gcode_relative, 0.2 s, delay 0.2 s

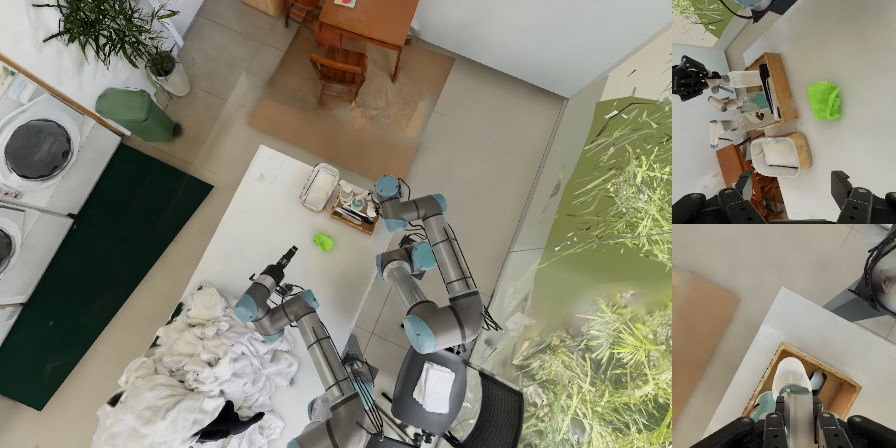R 278 -414 188, 0 0 -100, -52 85 0, 24. L 488 -57 305, -3 -72 -69, 24 67 -70, 74. Camera 300 -69 1551, 7 -14 -99, -89 -46 0

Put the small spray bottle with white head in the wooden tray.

T1 G91 G1 X0.1 Y0.2 Z-0.5 A0.0 B0.0 C0.0 S44.2
T2 G91 G1 X0.0 Y0.0 Z0.0 A0.0 B0.0 C0.0 S74.3
